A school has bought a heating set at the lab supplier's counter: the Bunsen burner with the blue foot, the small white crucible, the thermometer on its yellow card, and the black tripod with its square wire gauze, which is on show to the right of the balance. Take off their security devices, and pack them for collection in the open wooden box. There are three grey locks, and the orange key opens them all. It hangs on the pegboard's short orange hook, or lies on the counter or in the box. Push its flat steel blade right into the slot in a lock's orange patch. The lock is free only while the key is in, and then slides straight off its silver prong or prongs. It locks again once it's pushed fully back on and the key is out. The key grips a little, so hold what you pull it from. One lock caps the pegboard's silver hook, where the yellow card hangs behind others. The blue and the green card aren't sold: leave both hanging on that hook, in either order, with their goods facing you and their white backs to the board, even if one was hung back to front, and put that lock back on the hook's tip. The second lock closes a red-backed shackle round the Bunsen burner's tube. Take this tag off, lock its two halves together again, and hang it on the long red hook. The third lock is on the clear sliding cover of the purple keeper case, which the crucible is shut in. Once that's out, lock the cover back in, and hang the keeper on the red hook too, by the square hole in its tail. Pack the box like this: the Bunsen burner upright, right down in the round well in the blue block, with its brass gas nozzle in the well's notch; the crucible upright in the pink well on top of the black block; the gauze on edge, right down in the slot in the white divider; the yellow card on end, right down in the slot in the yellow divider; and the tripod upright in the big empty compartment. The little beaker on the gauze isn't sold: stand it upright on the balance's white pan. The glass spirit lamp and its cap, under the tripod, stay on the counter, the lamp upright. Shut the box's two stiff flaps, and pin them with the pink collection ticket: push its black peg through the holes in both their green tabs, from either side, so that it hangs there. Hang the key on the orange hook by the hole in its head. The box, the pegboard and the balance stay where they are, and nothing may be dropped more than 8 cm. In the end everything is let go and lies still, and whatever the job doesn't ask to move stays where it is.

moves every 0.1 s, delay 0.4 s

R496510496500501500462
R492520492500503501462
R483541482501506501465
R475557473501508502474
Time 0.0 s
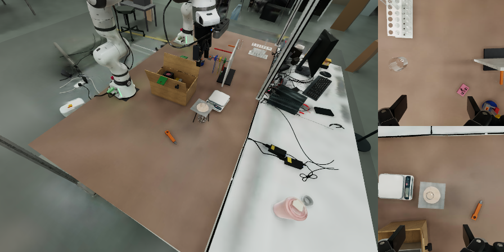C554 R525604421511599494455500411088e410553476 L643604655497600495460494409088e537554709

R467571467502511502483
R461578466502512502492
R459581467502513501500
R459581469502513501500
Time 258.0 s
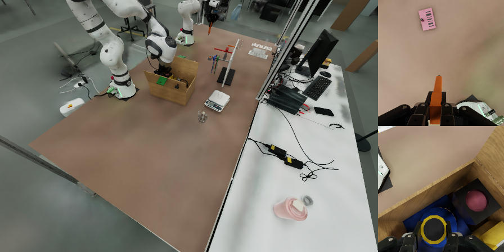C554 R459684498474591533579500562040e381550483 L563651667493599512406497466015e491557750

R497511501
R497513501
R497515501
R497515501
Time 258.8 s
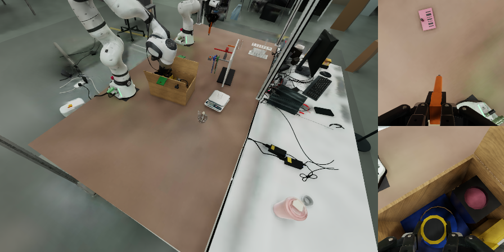C554 R459686498475590535580499560040e383550483 L563651667493599512406497466015e491557750

R497515500
R497515500
R497515500
R497515500
R497515500
R497515500
R497515500
R497515500
R497510500
R497506500
R497501501
R496497501500499501490
R496497501
R496497501
R496497501
R497497500
R497498500
R497499500
R498501500
R498502499
R498504499
R498505499
R498507499
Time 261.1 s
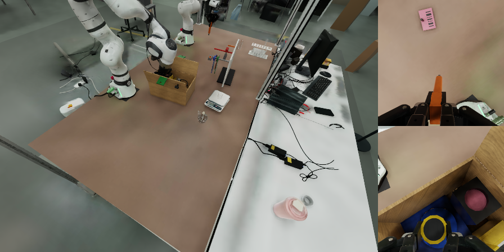C554 R459686498474590535580500560040e383550483 L563651667493599512406497466015e491557750

R498508499
R499508499
R499507499
R500506499
R500506500
R500506500
R500505500
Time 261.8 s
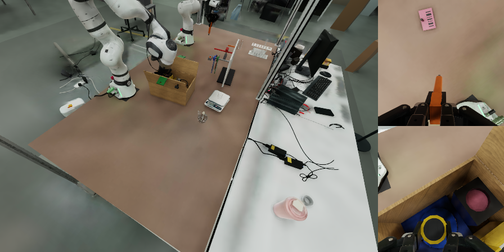C554 R459686498473590535579500561040e384550483 L563651667493599512406497466015e491557750

R500504500
R500503500
hold
hold
hold
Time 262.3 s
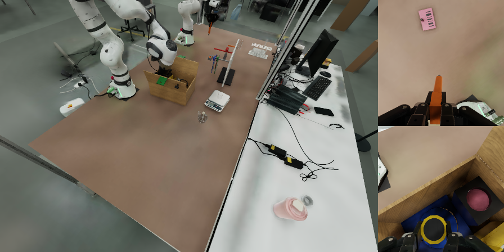C554 R459687498473590535579500561040e385550483 L563651667493599512406497466015e491557750

hold
hold
R500502500
R500504500
